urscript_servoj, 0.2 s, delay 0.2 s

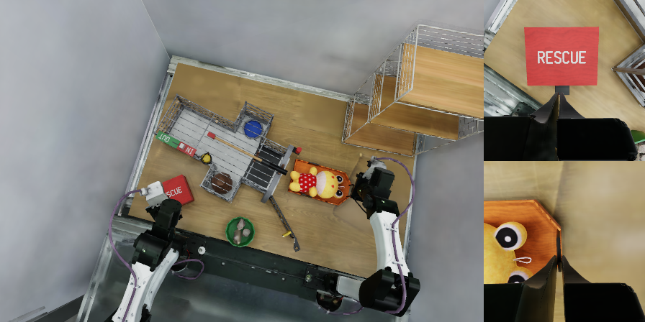R joints -1 96 65 -32 1 1, 368 -316 64, 45 -3 -89, -6 -100 0, 5. L joints -8 34 46 -68 -28 -35, 142 348 155, 54 40 -74, 59 -81 0, 0. Camera 172 93 1117, 19 4 -98, 23 -97 0
servoj([-0.0207, 1.6799, 1.1323, -0.5532, 0.0121, 0.0231]) # right
rq_move(239) # right
servoj([-0.1436, 0.5997, 0.8026, -1.1917, -0.4873, -0.6135]) # left
rq_move(255) # left

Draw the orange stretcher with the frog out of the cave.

servoj([-0.0799, 1.8511, 1.3530, -0.5721, -0.0709, -0.1076]) # right
rq_move(255) # right
